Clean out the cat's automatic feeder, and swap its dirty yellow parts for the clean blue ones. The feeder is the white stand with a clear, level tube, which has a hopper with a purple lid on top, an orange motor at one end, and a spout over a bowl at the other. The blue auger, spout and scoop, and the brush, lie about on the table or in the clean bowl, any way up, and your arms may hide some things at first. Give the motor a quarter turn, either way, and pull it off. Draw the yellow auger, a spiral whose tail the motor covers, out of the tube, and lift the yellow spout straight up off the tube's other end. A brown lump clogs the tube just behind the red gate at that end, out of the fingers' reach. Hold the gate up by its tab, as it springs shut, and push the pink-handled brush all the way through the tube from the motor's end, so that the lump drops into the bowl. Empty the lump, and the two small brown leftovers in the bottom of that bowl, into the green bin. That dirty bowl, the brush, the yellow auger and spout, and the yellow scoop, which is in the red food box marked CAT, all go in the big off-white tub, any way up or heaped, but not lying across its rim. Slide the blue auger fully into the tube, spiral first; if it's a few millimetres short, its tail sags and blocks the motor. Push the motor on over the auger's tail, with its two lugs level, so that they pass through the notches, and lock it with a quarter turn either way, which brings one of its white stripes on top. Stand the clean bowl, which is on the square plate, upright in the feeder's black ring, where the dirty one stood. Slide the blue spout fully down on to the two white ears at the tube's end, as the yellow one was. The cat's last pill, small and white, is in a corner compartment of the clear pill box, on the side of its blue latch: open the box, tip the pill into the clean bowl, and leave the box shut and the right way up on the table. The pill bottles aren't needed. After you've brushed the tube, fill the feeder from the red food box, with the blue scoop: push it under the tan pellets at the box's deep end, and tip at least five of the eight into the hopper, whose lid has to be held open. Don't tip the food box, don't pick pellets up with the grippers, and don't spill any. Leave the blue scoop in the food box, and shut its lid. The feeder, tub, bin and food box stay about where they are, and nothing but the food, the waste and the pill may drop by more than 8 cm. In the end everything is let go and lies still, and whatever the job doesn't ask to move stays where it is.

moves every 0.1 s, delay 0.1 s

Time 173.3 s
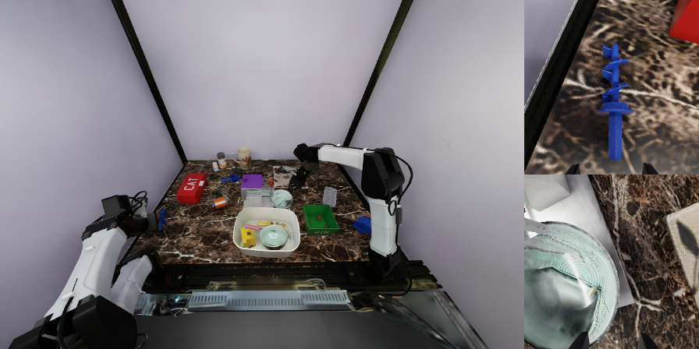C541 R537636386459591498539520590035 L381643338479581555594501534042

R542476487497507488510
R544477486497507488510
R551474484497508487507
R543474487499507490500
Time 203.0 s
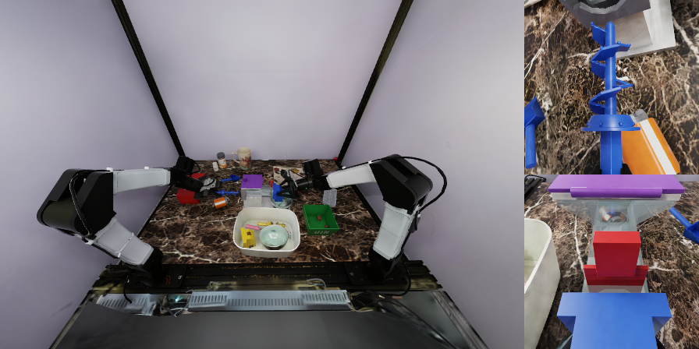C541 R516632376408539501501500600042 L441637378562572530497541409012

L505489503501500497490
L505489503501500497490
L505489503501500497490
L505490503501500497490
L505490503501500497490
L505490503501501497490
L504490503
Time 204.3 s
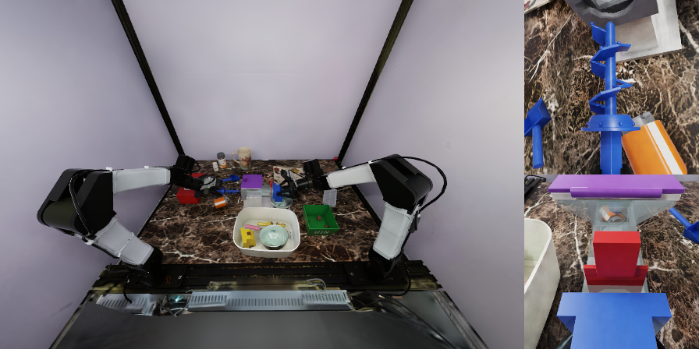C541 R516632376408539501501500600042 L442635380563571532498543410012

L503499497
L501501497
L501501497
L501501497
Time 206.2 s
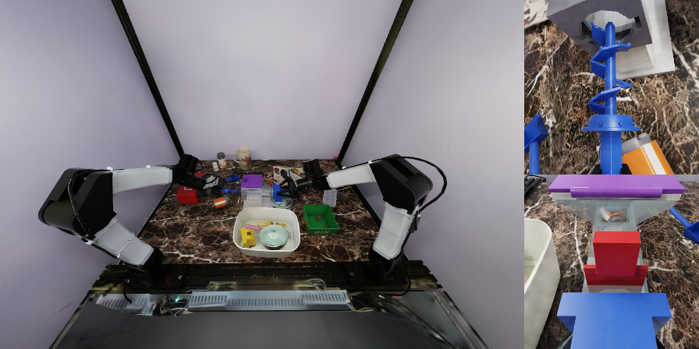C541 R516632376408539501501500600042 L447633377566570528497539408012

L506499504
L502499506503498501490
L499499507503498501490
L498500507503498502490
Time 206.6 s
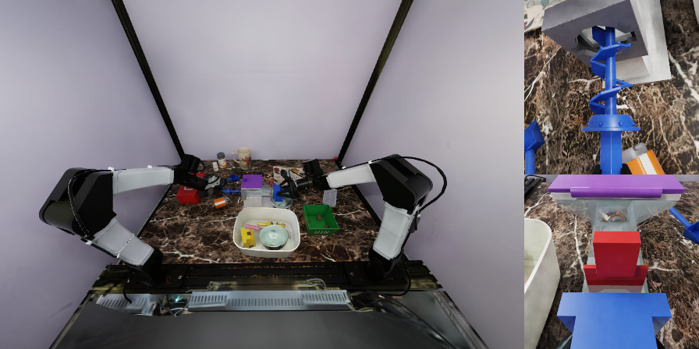C541 R516632376408539501501500600042 L449633377567569527497539408012

L498500507503498502490
L498500507503498502490
L498500507503498502490
L498500507503498502490
L498500507503498502490
L498500506503499502490
L499500505503499501490
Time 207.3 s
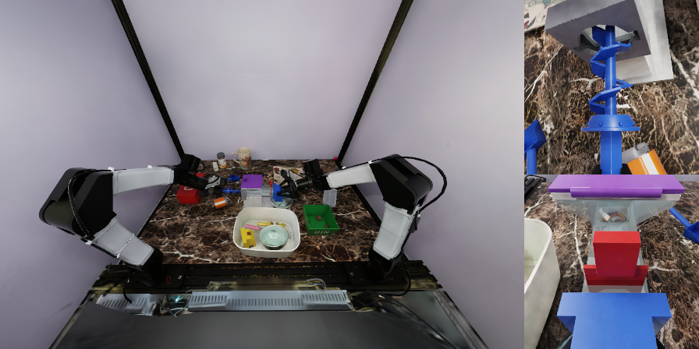C541 R516632376408539501501500600042 L449633377566570528498540408012

L499500504
L499500503
L499501501
L499502501
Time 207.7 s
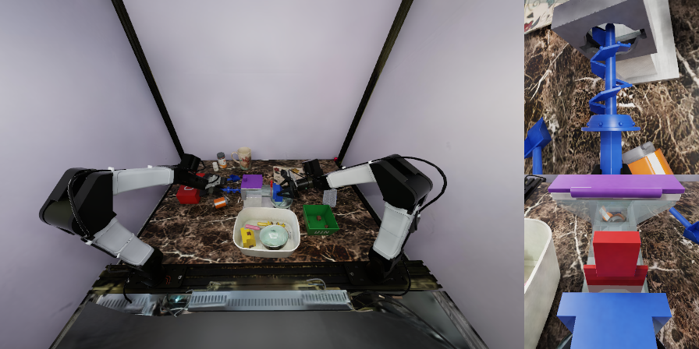C541 R516632376408539501501500600042 L449633378566569530498541409012

hold
L499502500
L499502500
L499502500
L499502500
L499502500
L499502500
L501503500
L503504500
L506505500500501501490
L507506499
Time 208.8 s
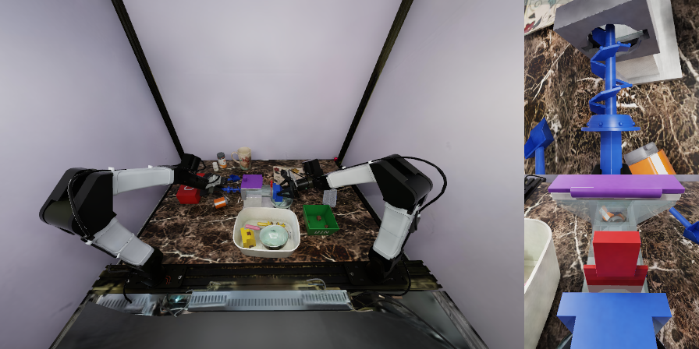C541 R516632376408539501501500600042 L449633379566569530497542409012

L508506499
L509503500
L512502500
L514501501
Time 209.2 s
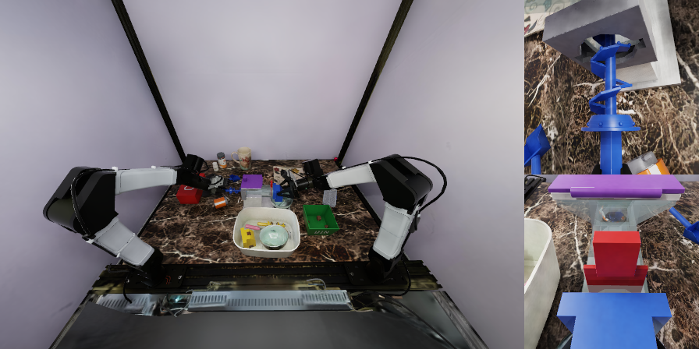C541 R516632376408539501501500600042 L452634378566570529496542409012

L517500502
L519499502
L524499501
L524500499
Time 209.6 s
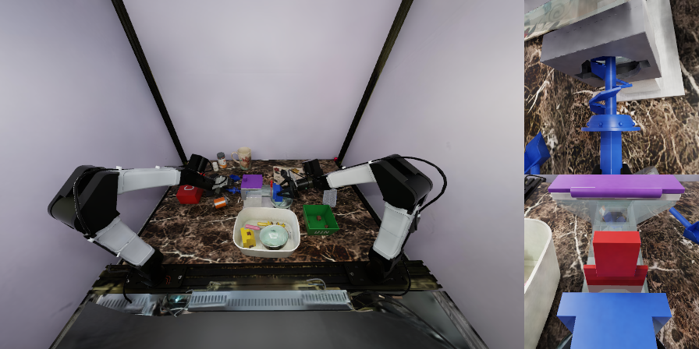C541 R516632376408539501501500600042 L458634379565570530496543410012

L521500499
L521499499
L515499500
L513499500
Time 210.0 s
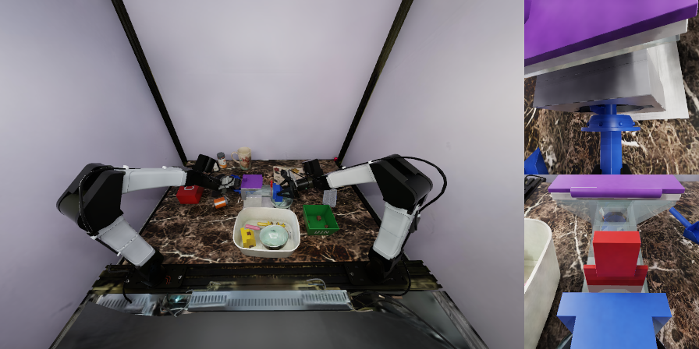C541 R516632376408539501501500600042 L464634378565570530496542409012

L512499500
L512499500
L511499500
L510499500
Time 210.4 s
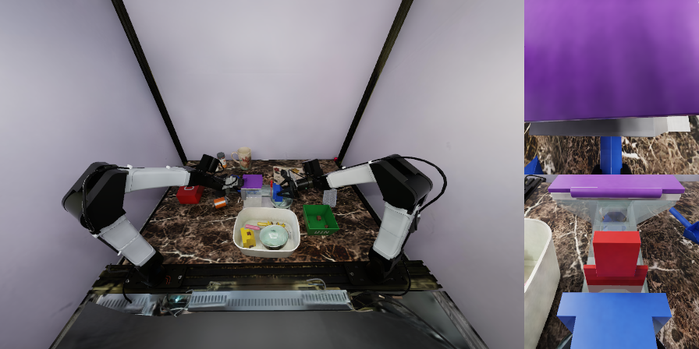C541 R516632376408539501501500600042 L467634378565570530496542409012

L510499501
L511499500
L510499501
L506499501
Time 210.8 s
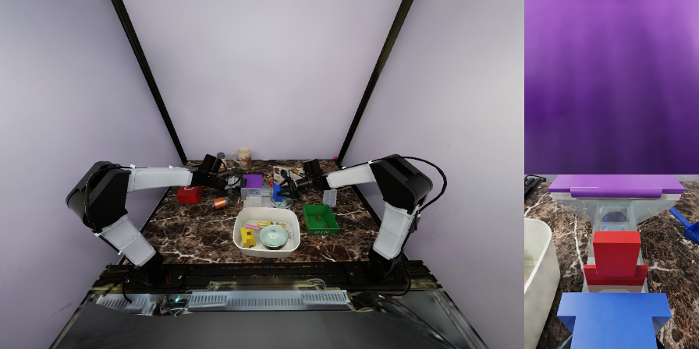C541 R516632376408539501501500600042 L469634378564570530497542409012

L506499500
L506499500
L506499500
L506499500
L506499500
L506499500
L505499500
L505499500
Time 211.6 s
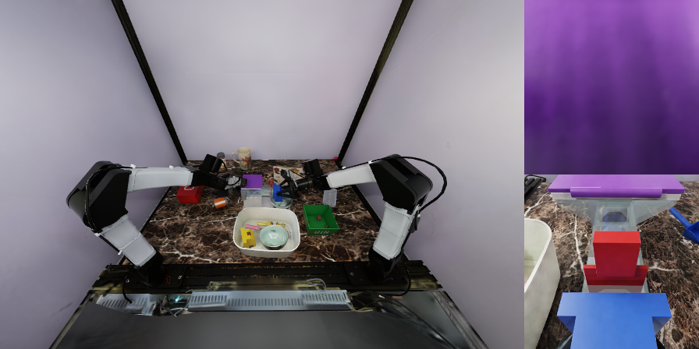C541 R516632376408539501501500600042 L469634378564571530497541409012

L505499500
L505499500
L505499500
L505499500
L505499500500501498534
L505499500500501498534
L505499500500501498529
L500498502
L499497502
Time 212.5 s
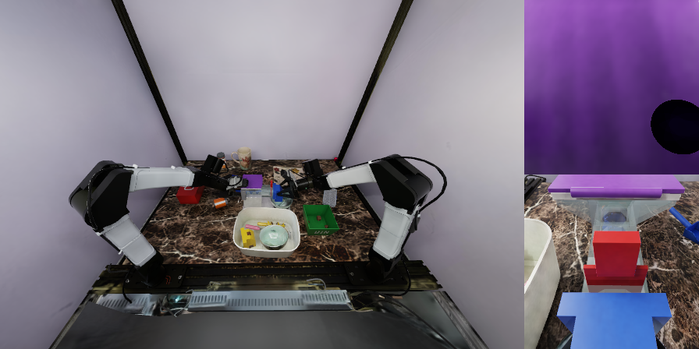C541 R516632376408539501501500600042 L471634378565570529496541409045

L499497502
L499497502
L494491499
L488485497
L479479493498498497500
L471473488495496496500
L458476489491491493510
L450487487486488492510
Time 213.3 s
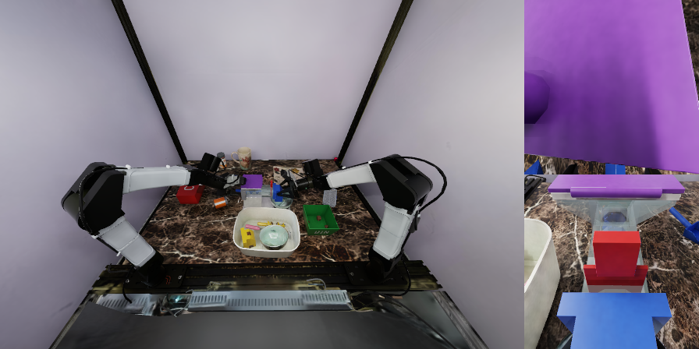C541 R516632376408539501501500600042 L466628378566568532501541409048

L447507486482487491521
L447524482479488492515
L457527480480491493510
L463526481482492492512
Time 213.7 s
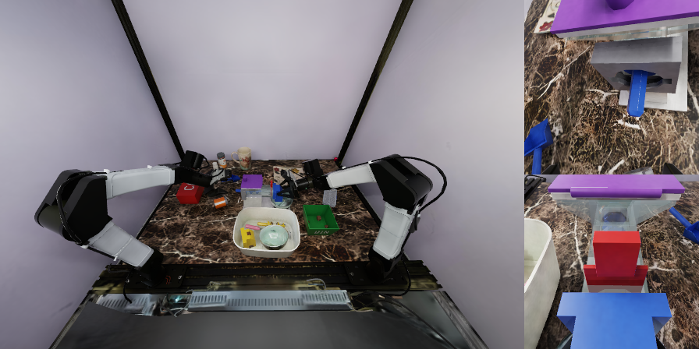C541 R516632376408539501501500600042 L450630379566567534520528406071

L469522482484493492511
L471523483485493492507
L478518485488495493500
L484519485488495493500
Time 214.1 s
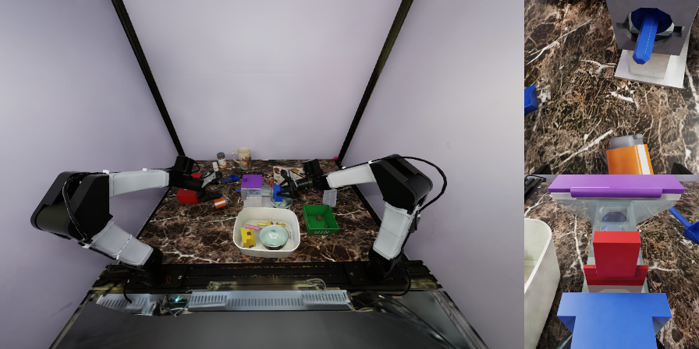C541 R516632376408539501501500600042 L442634378567566533529518406079

L488520485489496493500
L489522486489495494500
L489521488489496494500
L491518489491496495500
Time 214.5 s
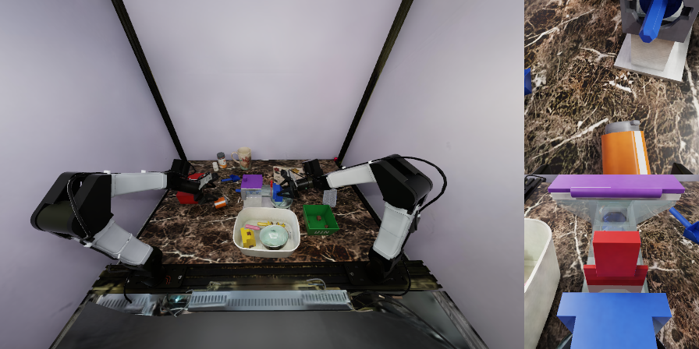C541 R516632376408539501501500600042 L439638377568566532534511407079

L492515490492497495500
L493516488492497495500
L494517488491496495500
L494518488491496495500
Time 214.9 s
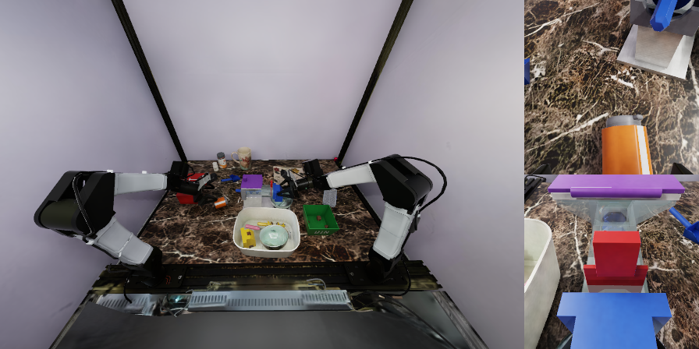C541 R516632376408539501501500600042 L438640377568565533537508407079

L496515488492497496500
L496511488494499496500
L496509489495499497500
L496509488495500497500
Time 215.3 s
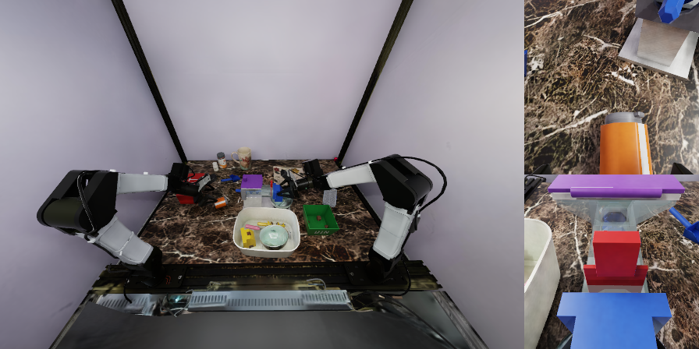C541 R516632376408539501501500600042 L438641377568565533539505408079

L496510487495500497500
L496510487495500497500
L496510487495500498500
L497510487495500498500
